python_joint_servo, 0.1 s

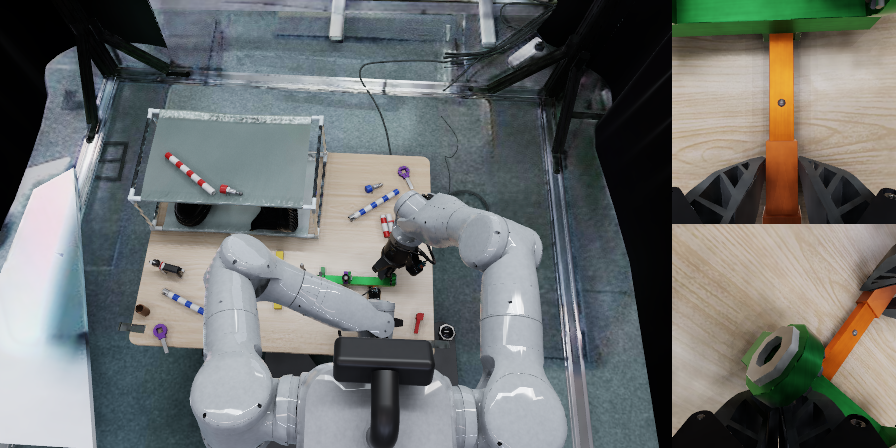R joints -5 -85 -62 -60 -58 -42 -31, 367 -49 23, -35 24 -91, -58 70 41, 0. L joints 25 -76 31 -103 -135 -19 68, 248 -22 14, 25 -2 -97, -3 -100 1, 20. Camera -23 53 1304, 38 2 -92, 5 -100 0
right.servo_j([-0.087, -1.486, -1.090, -1.042, -1.010, -0.726, -0.543])
right.gripper.move(0.000)
left.servo_j([0.438, -1.332, 0.543, -1.806, -2.353, -0.327, 1.184])
left.gripper.move(0.020)

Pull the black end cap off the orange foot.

right.servo_j([-0.093, -1.489, -1.092, -1.037, -1.013, -0.732, -0.554])
left.servo_j([0.428, -1.327, 0.534, -1.783, -2.352, -0.322, 1.170])
left.gripper.move(0.007)
